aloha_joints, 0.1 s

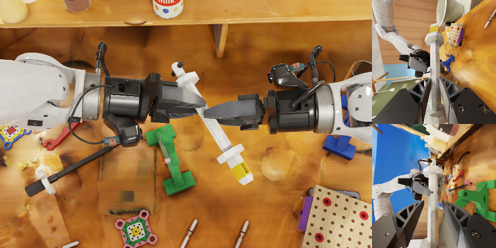R joints 39 -37 -70 -116 146 18 43, 335 -19 270, 6 98 -18, 25 -19 -95, 40. L joints 136 54 -104 -111 17 -30 48, 361 8 273, 1 -97 -26, 1 26 -97, 21. Camera 94 39 784, 42 -1 -91, -4 -100 0
[2.372, 0.947, -1.808, -1.932, 0.289, -0.528, 0.842, 0.24, 0.681, -0.649, -1.216, -2.029, 2.552, 0.317, 0.750, 0.45]

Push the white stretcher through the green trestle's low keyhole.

[2.372, 0.947, -1.808, -1.932, 0.289, -0.528, 0.842, 0.00, 0.667, -0.663, -1.204, -2.029, 2.562, 0.304, 0.746, 0.44]
